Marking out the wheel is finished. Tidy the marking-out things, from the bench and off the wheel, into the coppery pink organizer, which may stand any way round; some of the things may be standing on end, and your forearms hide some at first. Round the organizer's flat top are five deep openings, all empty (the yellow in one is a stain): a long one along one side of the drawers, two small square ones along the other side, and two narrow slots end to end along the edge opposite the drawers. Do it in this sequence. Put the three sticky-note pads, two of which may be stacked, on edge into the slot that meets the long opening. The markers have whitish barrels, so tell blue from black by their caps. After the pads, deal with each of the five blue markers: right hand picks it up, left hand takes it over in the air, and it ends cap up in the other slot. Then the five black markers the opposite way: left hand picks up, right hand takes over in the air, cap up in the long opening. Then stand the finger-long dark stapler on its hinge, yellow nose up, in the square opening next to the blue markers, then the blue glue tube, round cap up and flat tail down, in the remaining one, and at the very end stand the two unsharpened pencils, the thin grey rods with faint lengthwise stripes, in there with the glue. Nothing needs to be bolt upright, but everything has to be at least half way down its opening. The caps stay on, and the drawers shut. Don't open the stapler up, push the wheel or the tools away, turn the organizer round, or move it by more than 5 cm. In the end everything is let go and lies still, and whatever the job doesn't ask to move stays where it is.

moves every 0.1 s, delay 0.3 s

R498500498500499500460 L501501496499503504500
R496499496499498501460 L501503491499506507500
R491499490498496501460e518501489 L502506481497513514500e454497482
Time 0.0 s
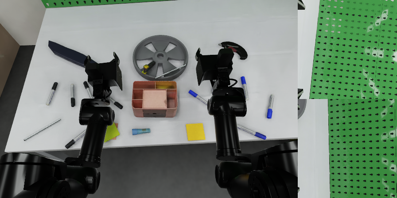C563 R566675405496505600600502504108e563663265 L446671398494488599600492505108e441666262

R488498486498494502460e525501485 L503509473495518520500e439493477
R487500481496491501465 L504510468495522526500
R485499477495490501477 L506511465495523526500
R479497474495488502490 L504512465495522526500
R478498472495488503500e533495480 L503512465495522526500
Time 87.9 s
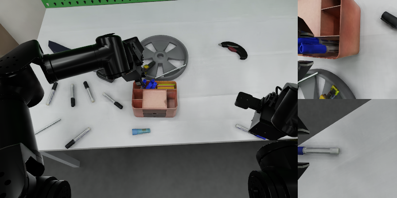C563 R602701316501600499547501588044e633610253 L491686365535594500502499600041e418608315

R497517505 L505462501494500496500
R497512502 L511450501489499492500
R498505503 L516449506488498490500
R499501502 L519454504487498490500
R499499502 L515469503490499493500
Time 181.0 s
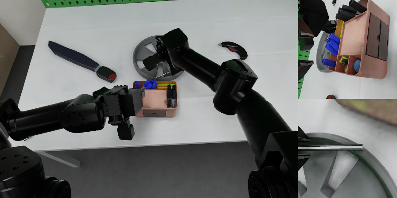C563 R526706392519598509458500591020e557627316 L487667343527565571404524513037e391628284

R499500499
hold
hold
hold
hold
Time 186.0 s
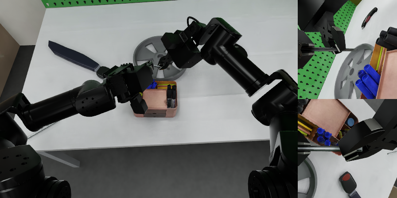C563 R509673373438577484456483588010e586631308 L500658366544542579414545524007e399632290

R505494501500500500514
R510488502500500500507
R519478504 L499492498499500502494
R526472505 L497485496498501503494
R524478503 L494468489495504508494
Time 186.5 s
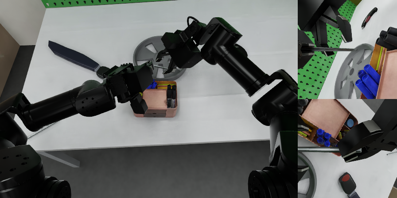C563 R509672373438577484456483588058e587630308 L500658366544542579414545524007e399631290

R518488499 L489458484493505514494
R510496498 L487451481493507518494
R505499499 L485456477491508521494
R502500500 L484473475490509524494
L484488475489510525494
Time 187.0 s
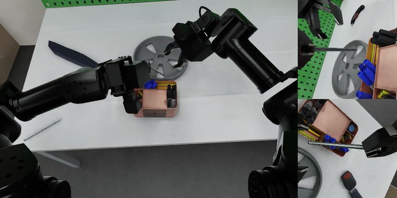C563 R518663373438577484456483588059e593627307 L497649359540560570409534523007e397623295

L487509479490508520494
L491521485493505515494
L495525490495503508494
Re504495501 L500521496498502502494
Re504495501 L500512499
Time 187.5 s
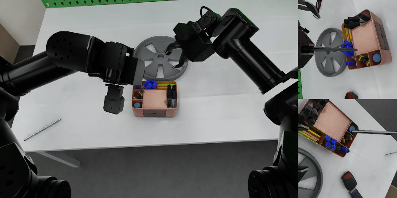C563 R518663373438577484456483588059e593627307 L489644346520584550405503532007e401610304

R501499502 L499506498
R500499501
hold
hold
L500504499
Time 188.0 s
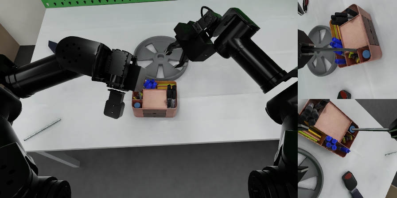C563 R519663373438577484456483588059e594626307 L488651344518586548406500534007e402612305

L500506499500500501494
L500506499
L500506499
L501507499
L501507499
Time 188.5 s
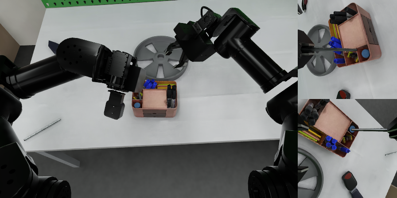C563 R519663373438577484456483588059e594626307 L488652344517586548406500534007e402613304

L500507499
L500508500
L500507499
L500507499
L500507500
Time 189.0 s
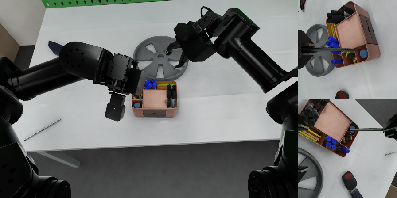C563 R519663373438577484456483588059e594626307 L488656344517586548406499535007e402614304

L500506500
L500507500
L500508500
L500507499
L500507499
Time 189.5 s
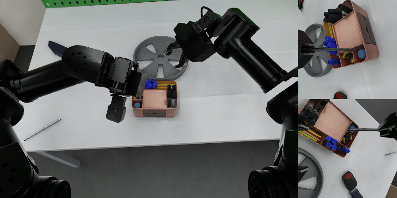C563 R519663373438577484456483588059e594626307 L488658344517586548406499535007e402615303

L500507500
L499507500
L499504500
hold
hold
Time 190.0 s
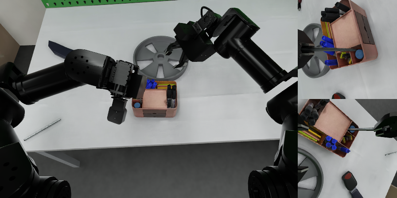C563 R519663373438577484456483588059e594626307 L488661344517586548406499535007e402617303

hold
L500505500
L500509500
L500520499
L500529499
L500531498
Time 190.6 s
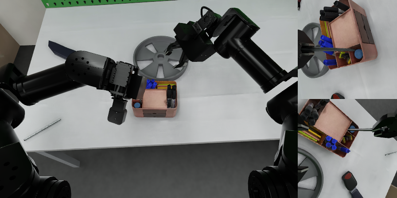C563 R519663373438577484456483588059e594626307 L488663344517586548406499535007e402618302

L500528497
L501519498
L501513497500499500494
L501505499
L502502498
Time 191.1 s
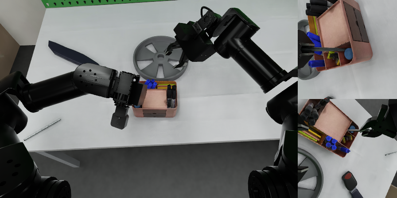C563 R519663373438577484456483588059e594626307 L488675345517586548406499534007e402622300

L502500499
L502499499
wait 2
L501499499500501500540
L501500500500501500540
L500500500500500500540
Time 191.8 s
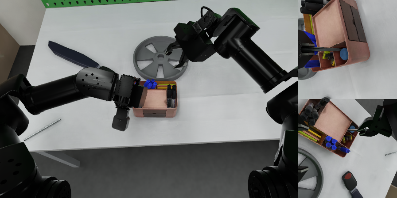C563 R519663373438577484456483588059e594626307 L488678344516586548406499533007e402623300

L500500500500500500540
L499491499500500500529
L499482497500500500517
L486475496498502502505
L473474495495504505500
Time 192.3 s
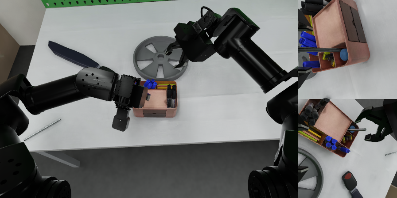C563 R519663373438577484456483588059e594626307 L488677344516586548406499534064e402623300

L456489499491506509500
L446505501489508510500
L439514502487507512500
L439515499486507512500
L440515499486508512500
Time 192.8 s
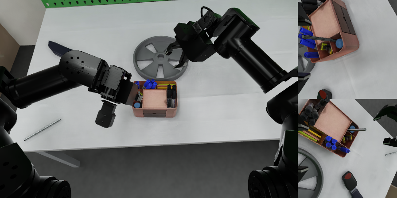C563 R519663373438577484456483588059e594626307 L477670339513592536410496543074e397616299

L440515499487508512500
L441515498486508511500
L440515497486508511500
L441515498486508512500
L443515497486508512500
